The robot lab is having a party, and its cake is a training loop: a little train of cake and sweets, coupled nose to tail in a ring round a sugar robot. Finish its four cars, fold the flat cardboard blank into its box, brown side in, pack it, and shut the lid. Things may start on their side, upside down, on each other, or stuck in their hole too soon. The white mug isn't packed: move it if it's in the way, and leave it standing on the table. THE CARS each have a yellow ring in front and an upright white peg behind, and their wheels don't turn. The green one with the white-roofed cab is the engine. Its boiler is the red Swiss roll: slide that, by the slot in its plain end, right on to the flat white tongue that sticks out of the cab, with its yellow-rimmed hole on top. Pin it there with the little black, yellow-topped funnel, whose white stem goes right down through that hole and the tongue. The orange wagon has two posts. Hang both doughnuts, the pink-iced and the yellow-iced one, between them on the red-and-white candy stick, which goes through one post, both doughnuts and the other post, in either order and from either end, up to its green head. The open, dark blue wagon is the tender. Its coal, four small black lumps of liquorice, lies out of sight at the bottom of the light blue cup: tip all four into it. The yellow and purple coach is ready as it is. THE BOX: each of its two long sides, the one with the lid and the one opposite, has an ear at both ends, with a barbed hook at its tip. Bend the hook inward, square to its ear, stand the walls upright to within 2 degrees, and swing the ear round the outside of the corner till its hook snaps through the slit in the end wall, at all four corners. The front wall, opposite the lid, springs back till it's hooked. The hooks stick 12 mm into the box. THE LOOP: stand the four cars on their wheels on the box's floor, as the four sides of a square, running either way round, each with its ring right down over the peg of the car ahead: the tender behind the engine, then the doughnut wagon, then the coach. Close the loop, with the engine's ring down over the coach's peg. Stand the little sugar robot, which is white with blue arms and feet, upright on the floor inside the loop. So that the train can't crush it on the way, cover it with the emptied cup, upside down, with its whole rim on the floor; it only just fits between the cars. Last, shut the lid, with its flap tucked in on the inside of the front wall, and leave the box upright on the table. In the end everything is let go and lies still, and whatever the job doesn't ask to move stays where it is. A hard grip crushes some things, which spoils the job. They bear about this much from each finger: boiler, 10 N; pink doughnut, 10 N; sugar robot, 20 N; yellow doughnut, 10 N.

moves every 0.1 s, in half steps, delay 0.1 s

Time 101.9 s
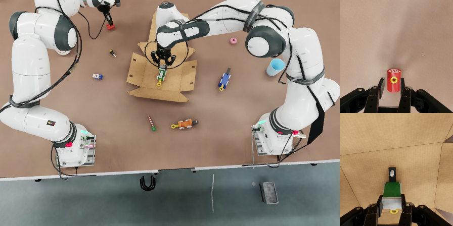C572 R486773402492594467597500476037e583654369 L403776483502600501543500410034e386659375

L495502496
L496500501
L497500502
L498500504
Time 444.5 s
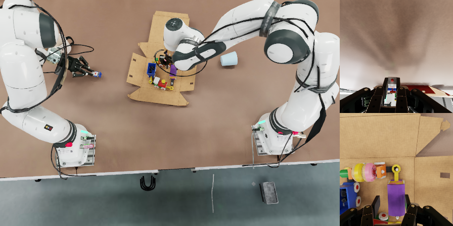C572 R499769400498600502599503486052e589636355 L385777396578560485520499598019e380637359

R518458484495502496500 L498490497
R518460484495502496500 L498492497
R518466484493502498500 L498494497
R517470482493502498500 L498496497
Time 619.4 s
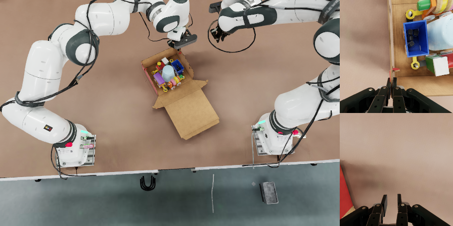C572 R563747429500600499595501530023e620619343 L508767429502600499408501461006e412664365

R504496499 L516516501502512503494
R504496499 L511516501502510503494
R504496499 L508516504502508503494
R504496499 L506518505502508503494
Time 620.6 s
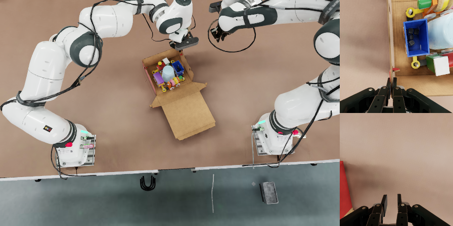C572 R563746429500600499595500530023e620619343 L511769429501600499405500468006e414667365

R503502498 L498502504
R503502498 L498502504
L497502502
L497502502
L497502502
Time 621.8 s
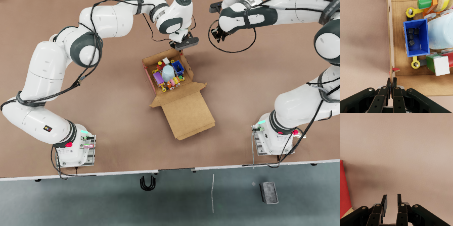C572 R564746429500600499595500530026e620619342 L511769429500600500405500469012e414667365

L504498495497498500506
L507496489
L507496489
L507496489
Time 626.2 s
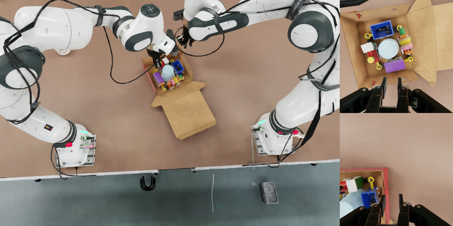C572 R520753425496600499592504539029e607631360 L480742388500600498524498403024e391621328

R463534518503504490500 L463494485504482499500
R469532519503504490500 L466496486504486499500
R473530518503504490500 L467496487504488499500
R476530518501504492500 L469496489504488499500
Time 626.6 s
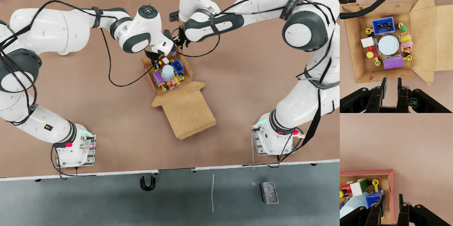C572 R515755425496600499592504539029e604633363 L478741386500600498531498405024e390620326

R479530519501504492500 L469496489504488499500
R479530519501504492500 L470496490504488499500
R482530519504504492500 L471496492507492499500
R486528518504504492500 L472498494507494499500
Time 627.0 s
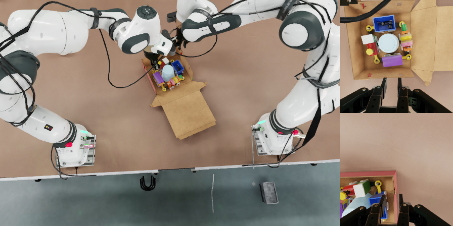C572 R513756424496600498592504539029e603635364 L477741385500600497535497406024e389620325

R491524517504504492500 L474498495506496498500
R493522518504504492500 L475500497504496499500
R495522519504504492500 L474500500504496499500
R496522518504504492500 L476500498
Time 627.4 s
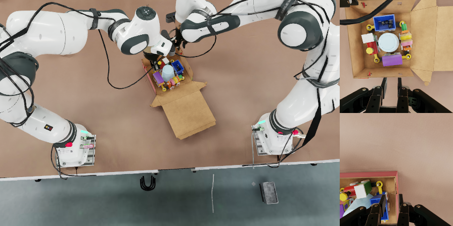C572 R512756425497600498592504539029e602636365 L476740384500600498536498407024e389619323

R495520516502504493500 L478500497
R494516512 L484498495
R496508508 L492498496
R498500504
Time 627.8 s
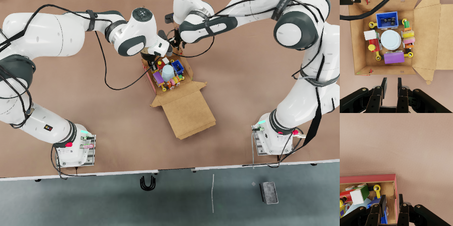C572 R511759426499600499593501537029e600638366 L474741384500600499537499407024e387619321

R503494500
R503492498 L504502502
R505494496 L504504502
R505496496 L504504502
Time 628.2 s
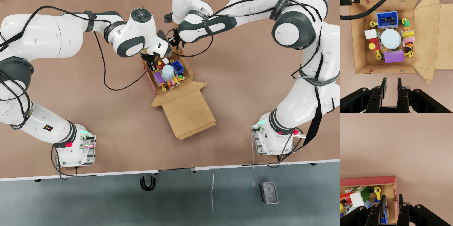C572 R510760427500600499593501537029e599639367 L473740383500600500537500407024e387618320

R505496496 L504504502
R505496496 L504504502
R505496496 L504504502
R505496496 L504504502
R505496496 L504504502
R505496496 L512532506500496500540
R506496495 L520560510500492500540
R505498496 L520564510500492500540
R505500496 L520580512500492503540
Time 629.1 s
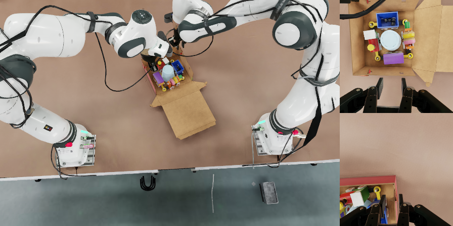C572 R510759427500600500593500537029e600639367 L474742384501600500539499408039e388619322

L519588518502492503533
L518570519502494503520
L522574521502492503507
L523570520504492502500
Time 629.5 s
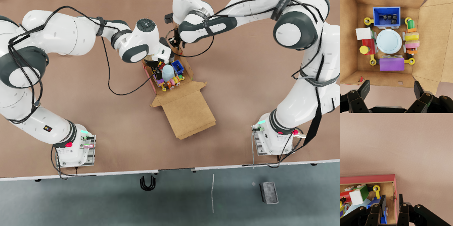C572 R511759427500600500593500537029e600638367 L476755384502600498545498411086e392622330

L522562521505494504500
R499516506500496500500 L519558518505496504500
R499526508 L515548516
R500530510500494500500 L512536516
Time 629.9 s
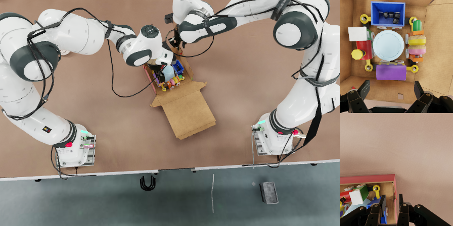C572 R511759426501600500593500537029e600638367 L479766385501600498549498413086e397627337

R496538511500494503500 L508528514
R491542512500494503500 L505522514
R487544513500494503500 L504518512
R486538511500494503500 L504512512
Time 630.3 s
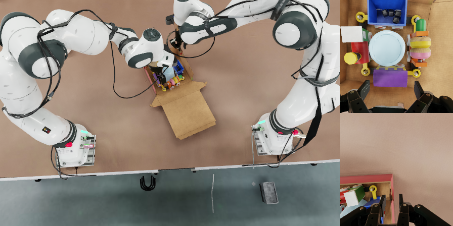C572 R513762427501600500593499538029e600638367 L479771385501600498550498413086e400630340

R483536511500494503500 L504512512
R483534511501494504500 L504514512
R483534511501494504500 L504516512
R483536511501494504500 L504518512
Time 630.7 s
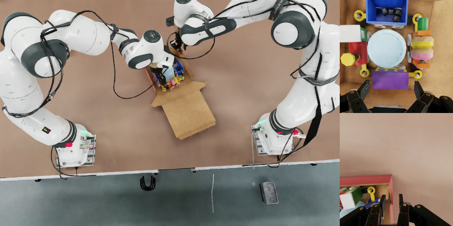C572 R513765427501600500592499538029e599640368 L479773385501600498550498413086e401631341

R483532508 L504514512
R483526508 L506508511
R483522508 L506502511
R483518508 L506498511
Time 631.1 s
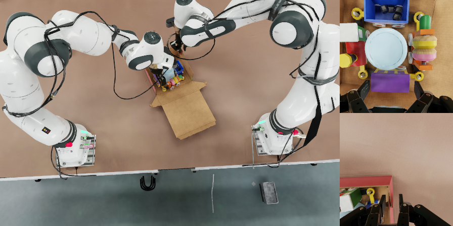C572 R513767427501600499592499538029e599641369 L479776385501600498550498413086e402632342

R485518509 L503496510
R486516508 L503498510
R488512507 L503498508
R491506507 L502500506
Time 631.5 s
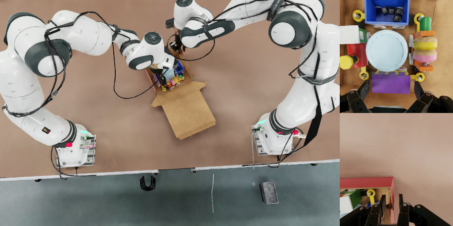C572 R512768427500600500592500540029e598641370 L480775386500600500549499413086e402632342

R492500506
R496496505
R500496503
hold
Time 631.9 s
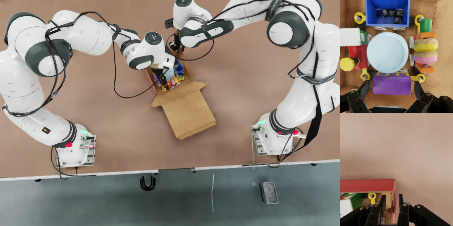C572 R511769428499600500591501541029e598643370 L480775387500600500549500413086e402632342

R503498498
R505500496
R505500496
R505500496
R505500496
R505500496
R503500498
hold
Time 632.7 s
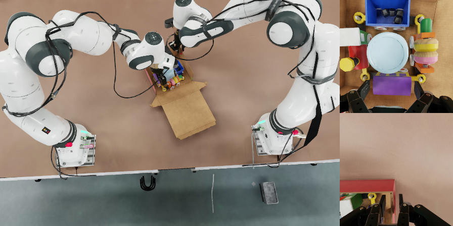C572 R511769428499600500591501541029e598643371 L480776387500600500549500413086e402632342

hold
hold
R502498499500502500470 L499498498500500500478
R502498499500502500470 L499498498500500500478
R502498499500502500472 L499498498500500500479
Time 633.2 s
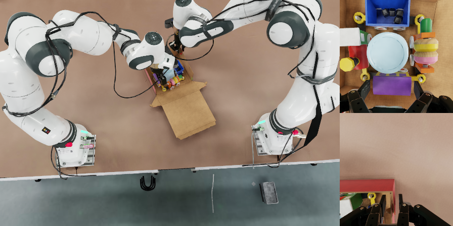C572 R511769428500600500591500541020e598643371 L480776387500600500549500413078e402632342

R502498499500502500487 L499498498500500500494
R502498499500502500494 L499498498500500500494
R502498499500502500494 L499498498500500500494
R502498499500502500494
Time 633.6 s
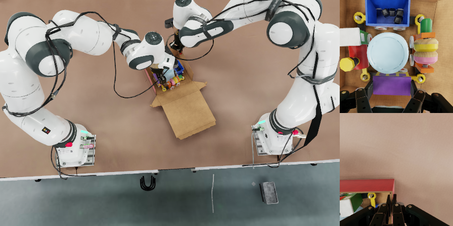C572 R511769428500600500591500540006e598643371 L480776387500600500549500413070e402632342

hold
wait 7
L497498502
L493498508500502500490
L491498512500504500490
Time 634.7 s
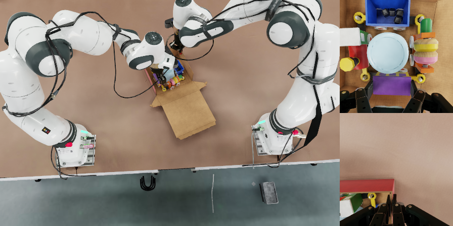C572 R511769428500600500592500540006e598643371 L480776387500600500549500413070e402632342

L489498516500506500490
L489498521500508500490
L487498525500510500490
L486498528500510500490
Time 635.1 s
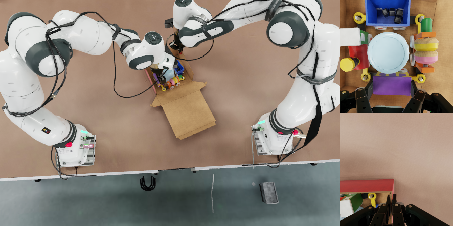C572 R511769428500600500592500540006e598643370 L480776387500600500548500412070e402632342

L485498529500510500490
L490498526500508500490
L493498521500506500490
L495498516
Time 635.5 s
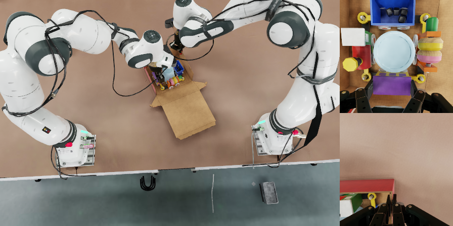C572 R511769428500600500592500539006e598643370 L478776389500600500546500411070e401632343

L497498515
L497498515
L497498515
L498498514
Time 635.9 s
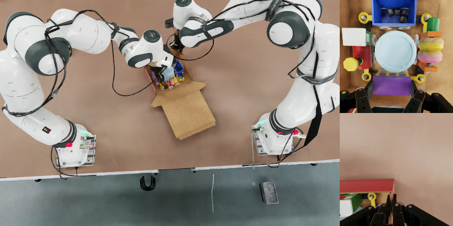C572 R511769428500600500592500539006e598642370 L478775390500600500545500411070e401632343

L500498510
L501500504
hold
L503502498
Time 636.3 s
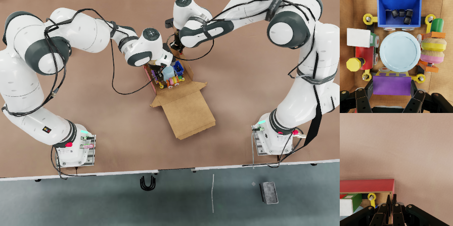C572 R512769428500600500592500539006e598642370 L477775392500600501544501410070e401632343

L503502498
L503502498
L503502498
L503502498
L503502498
L503502498
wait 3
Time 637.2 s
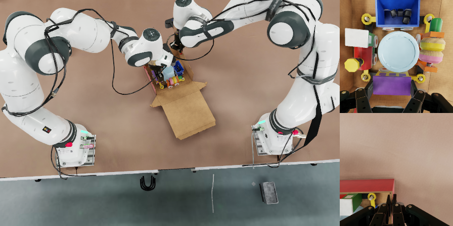C572 R512769428500600500592500540006e598642370 L477775391500600500543500410070e401632343

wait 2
L500500500499500498514
L500500500499500498511
L500500500499500498511
hold
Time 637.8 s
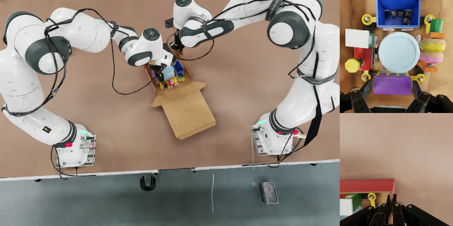C572 R512769428500600500592500540006e598642370 L478775391500600500544500410080e401632344

hold
L500502497
L500502497
L500502497
L500502497
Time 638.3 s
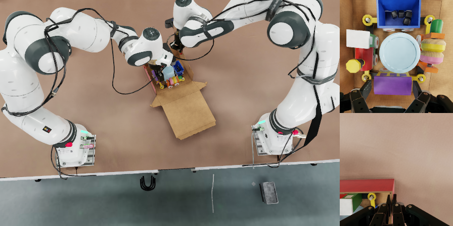C572 R512769428500600500592500540006e598642370 L478775392500600500543500410081e401632344

L500502497
hold
L500476497
L500450497
L499422493500496500500
L495396486
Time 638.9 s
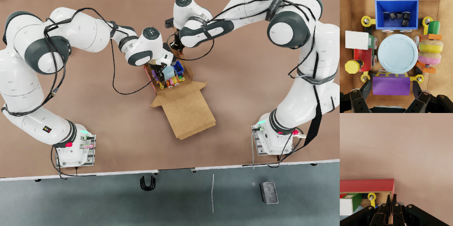C572 R512769428500600500592500540006e598642370 L479774391501600499543499410081e400632343

L491376466502488503500
L488366446502484503500
L484364431502478503500
L479368420504474505500
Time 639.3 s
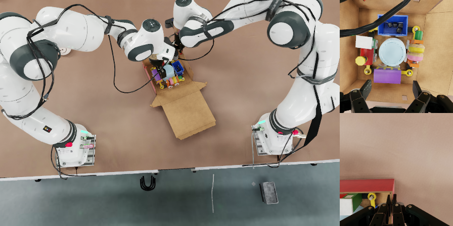C572 R512769428500600500592500540006e598642370 L481761389502600498546498411081e397627337

L475406438504480505500
L474442460504486505500
L477474477502490503500
L480494488501492502500
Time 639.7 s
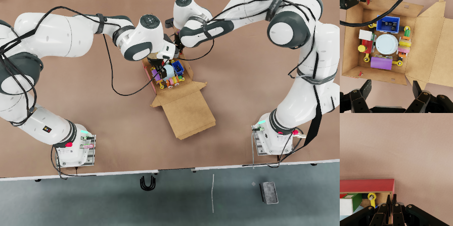C572 R512769428500600500592500540006e598642370 L480745380501600500553499415081e391620325

L484498489500494503500
L487496493501494502500
L489492496
L492490496
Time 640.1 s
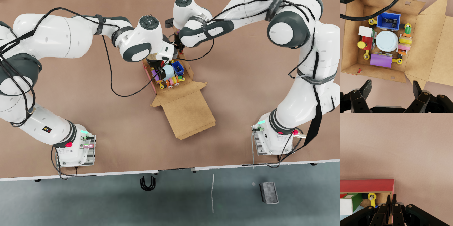C572 R512769428500600500592500540006e598642370 L479745379500600499555499416081e391620324

L495490496
L498492497
L499496498
hold
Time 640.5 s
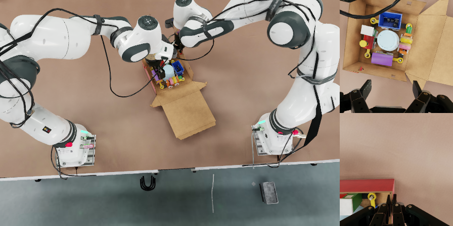C572 R512769428500600500592500540006e598642370 L478744379500600500556500417081e390619322

hold
hold
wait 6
L511466484506502501460
L520428467512504503460
